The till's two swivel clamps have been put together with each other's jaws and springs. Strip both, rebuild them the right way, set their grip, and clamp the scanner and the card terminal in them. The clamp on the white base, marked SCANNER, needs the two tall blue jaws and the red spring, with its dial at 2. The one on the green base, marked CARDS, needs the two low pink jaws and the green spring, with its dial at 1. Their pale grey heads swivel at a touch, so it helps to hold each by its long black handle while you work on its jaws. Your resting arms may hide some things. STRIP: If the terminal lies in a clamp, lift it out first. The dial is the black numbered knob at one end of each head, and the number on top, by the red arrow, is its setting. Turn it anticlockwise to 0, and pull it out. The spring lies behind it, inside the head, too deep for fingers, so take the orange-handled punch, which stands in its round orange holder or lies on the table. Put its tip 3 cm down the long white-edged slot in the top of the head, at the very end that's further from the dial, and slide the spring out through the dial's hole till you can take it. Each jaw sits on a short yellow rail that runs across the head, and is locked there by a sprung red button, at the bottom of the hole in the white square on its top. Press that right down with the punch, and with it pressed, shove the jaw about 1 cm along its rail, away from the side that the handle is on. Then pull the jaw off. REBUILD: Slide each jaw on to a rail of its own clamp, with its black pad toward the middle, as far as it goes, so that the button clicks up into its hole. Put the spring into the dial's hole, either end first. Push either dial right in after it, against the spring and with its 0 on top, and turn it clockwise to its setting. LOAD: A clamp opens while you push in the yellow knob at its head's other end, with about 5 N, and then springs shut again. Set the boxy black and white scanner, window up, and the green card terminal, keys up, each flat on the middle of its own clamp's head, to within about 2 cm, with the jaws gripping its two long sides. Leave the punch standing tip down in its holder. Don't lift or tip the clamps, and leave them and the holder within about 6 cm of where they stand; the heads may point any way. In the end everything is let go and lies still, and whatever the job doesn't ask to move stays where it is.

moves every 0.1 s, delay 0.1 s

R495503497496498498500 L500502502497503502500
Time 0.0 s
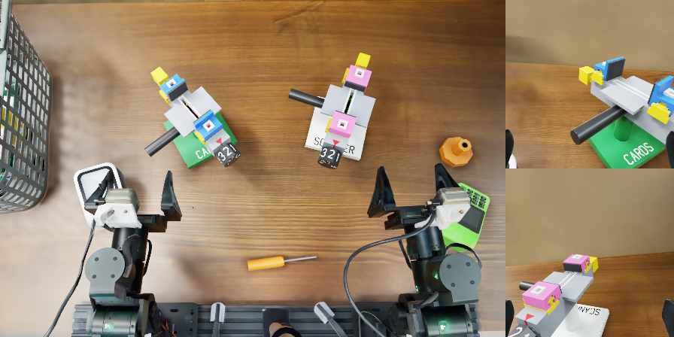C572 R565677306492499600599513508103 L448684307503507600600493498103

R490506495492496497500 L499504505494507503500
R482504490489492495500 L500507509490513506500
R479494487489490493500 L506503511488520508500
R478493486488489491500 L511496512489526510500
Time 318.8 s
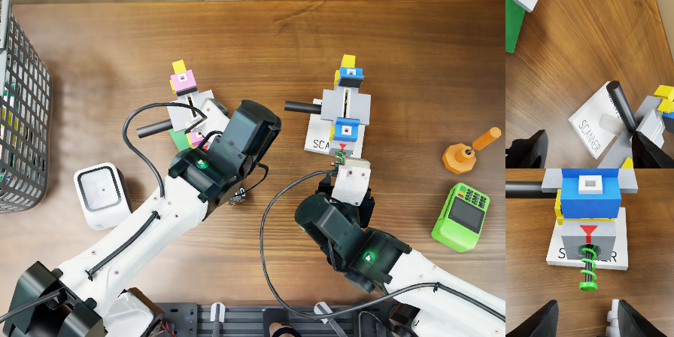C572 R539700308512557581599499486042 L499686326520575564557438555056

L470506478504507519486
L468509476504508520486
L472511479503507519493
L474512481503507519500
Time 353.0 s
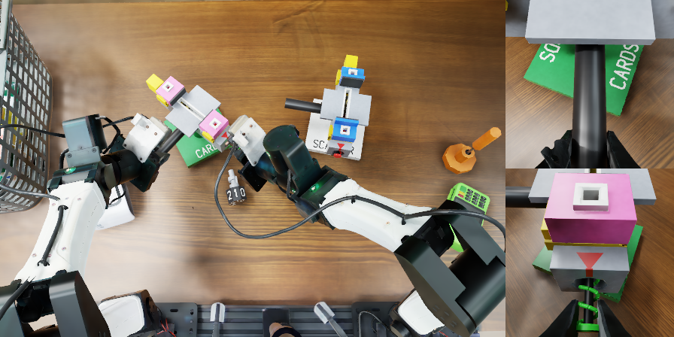C572 R488705326436556552563499578014 L453706324542575551577501436020

R499502501
R500502500
R500502500
R501502500
R501502500
R501502500
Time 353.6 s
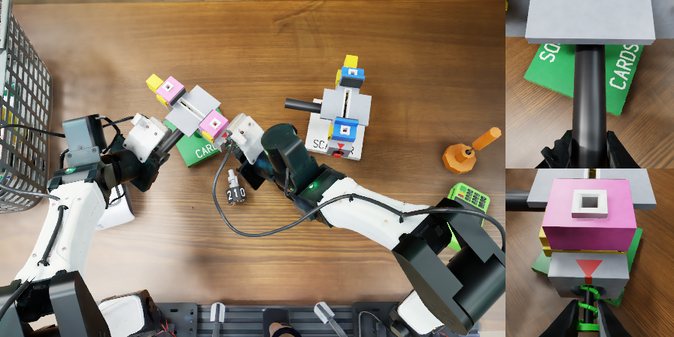C572 R488705326436556552563499578014 L453706324542575551577501436020

R501502499
R500502499
R500502499
R501502499
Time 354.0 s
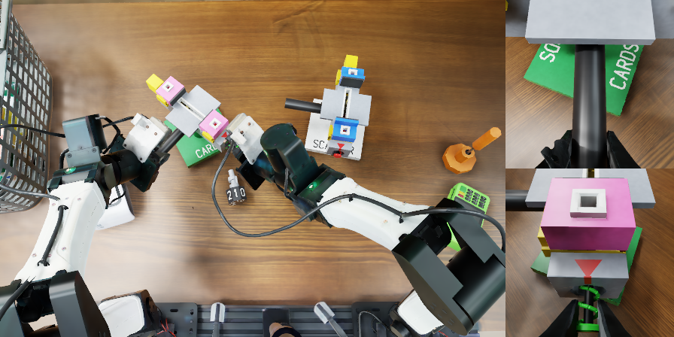C572 R488705326436557552563500577014 L453706324542575551577501436020

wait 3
R500501500500499500514
R501501500500499500510
R501501500500499500507
hold
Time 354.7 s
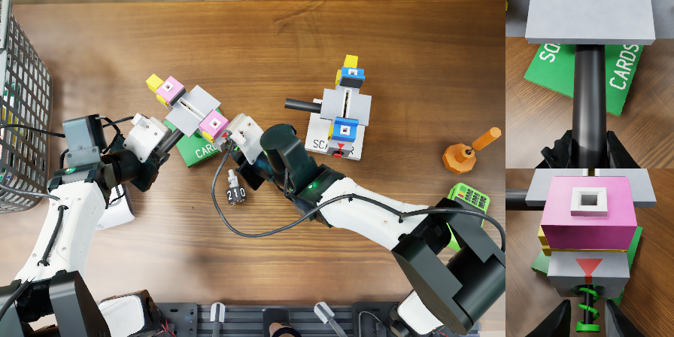C572 R488705326437557552563500577024 L453706324542575551577501436020

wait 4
R505501494
R510502490
R515502486
R518497485
R513490491502500502481
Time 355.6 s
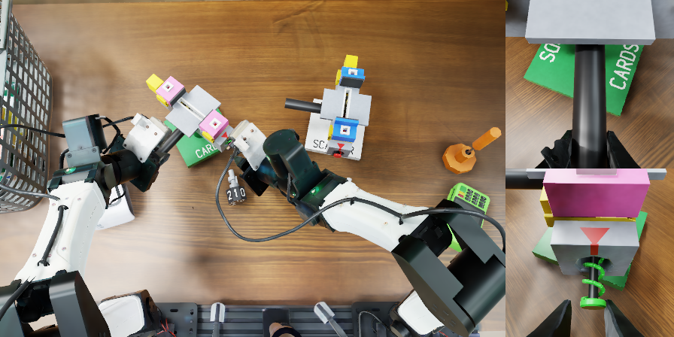C572 R491709322437559551563500578024 L453706324542575551577501436020

R507489496503500502481
R504492498502500502494
R504494498
R504494498
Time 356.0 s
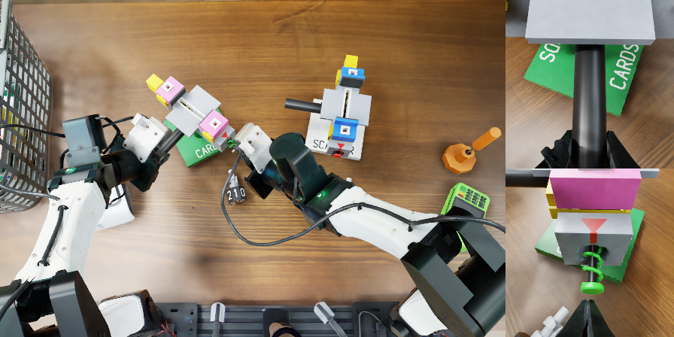C572 R492707322437558551563500578001 L453706324542575551577501436020

R504494498
R503494498
R502496499
R498500503
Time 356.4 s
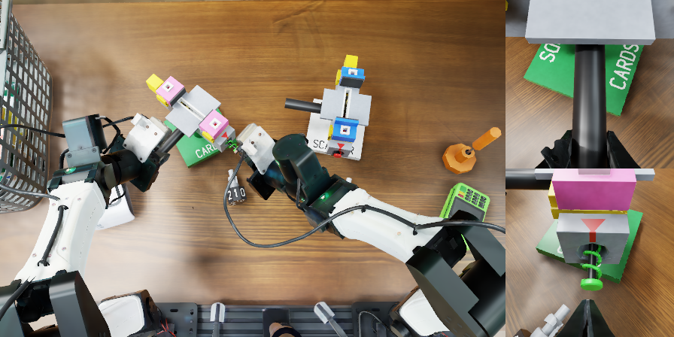C572 R493706321436557552563500578001 L453706324542575551577501436020

R494503506
R491504508
R488504510
R485501513
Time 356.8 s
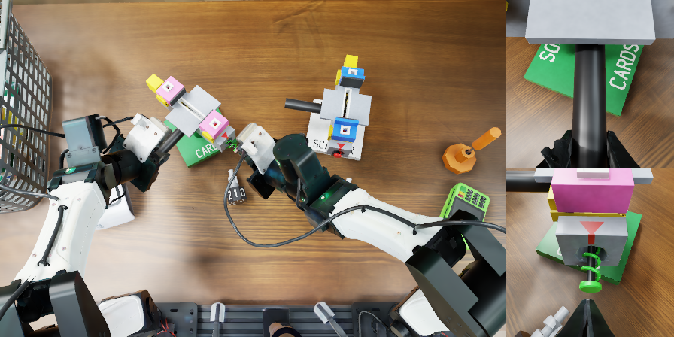C572 R492707322436557552563500578001 L453706324542575551577501436020

R483498514
R483499514
R484502513
R488503509
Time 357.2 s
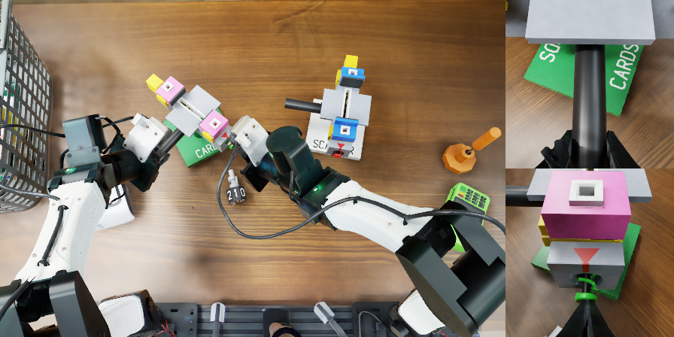C572 R489705326436555553563499578001 L453706324542575551577501436020

R491504506
R501502498
R508500491
R511503481499507499540
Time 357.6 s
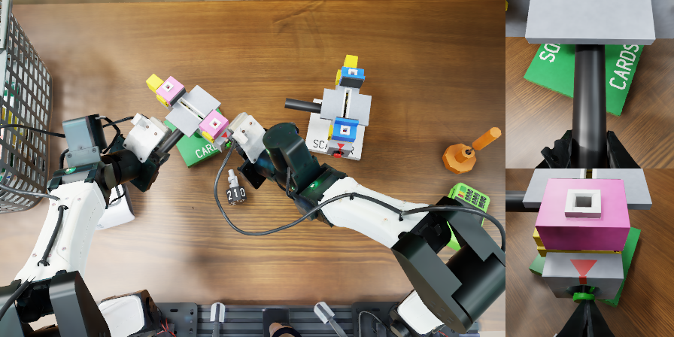C572 R489705326436556552563499578001 L453706324542575551577501436020

R512504473499513499540
R506508473499519499540
R504510476499525500540
R505512480499529500532 L502500498499495500500
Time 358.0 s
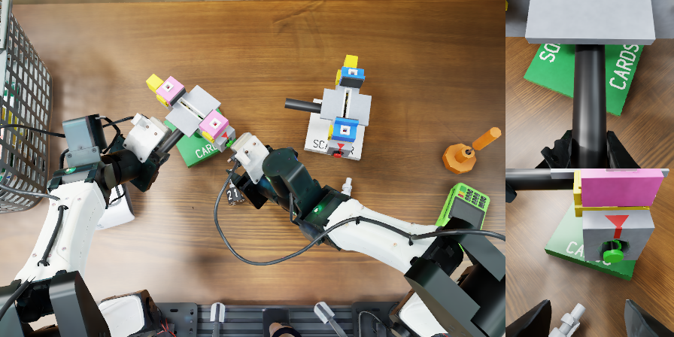C572 R489707315442557558570499572071 L453706324542575551577501436020

R507512482500531501513 L504500497499493500500
R509510485501532501500 L507500495499489500500
R511512486500531500500 L508500494499488500500
R512513491500527500500 L506500495499489500500
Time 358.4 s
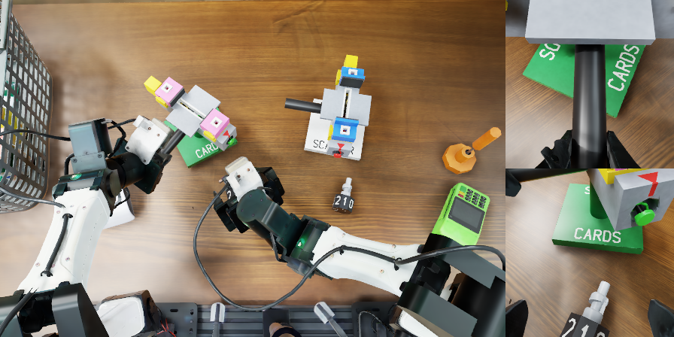C572 R488710306456558569584499554084 L455706323538575554582501443020

R508509495501524501500 L505500497499491500500
R505505497502521501500 L503500497500493500500
R500502497503518502500 L503500498500494500500
R498499498503516503500 L502500498500495500500
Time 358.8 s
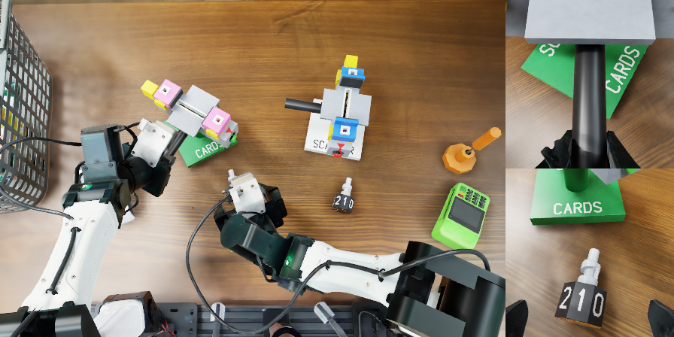C572 R491714302471559575593498537084 L457706322533576557586500449020

R498499499503513502500 L501500499500496500500
R498500498503512502500
R497500497503511501500
R496501495503511501500
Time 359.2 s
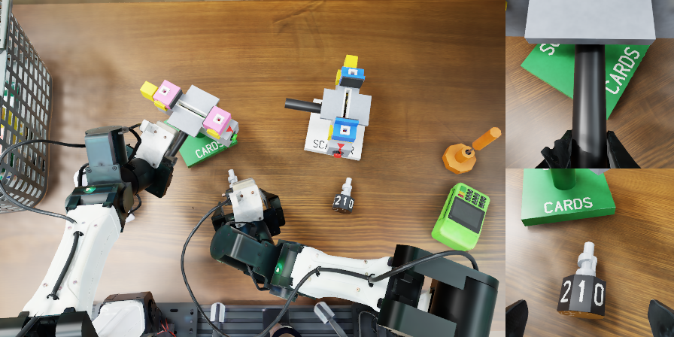C572 R491715301477559577596499530084 L457706321532576557587500450020

R496499499503509501500
R496498501503507502500
R497498503503505501500
R496498502503504500500
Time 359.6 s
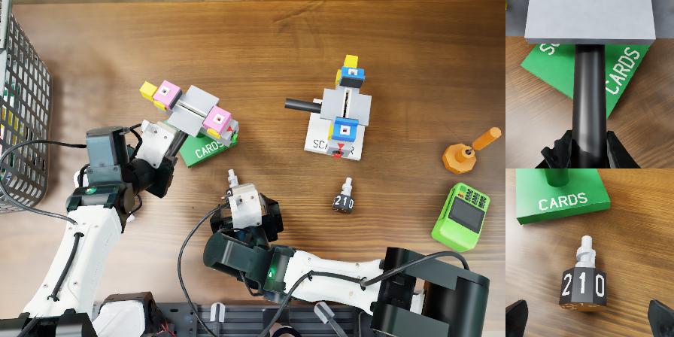C572 R491715300480559578597500525084 L457706321532576557587500451020

R496499502503503499500
R496499502503503499500
R498499501502502499500
hold
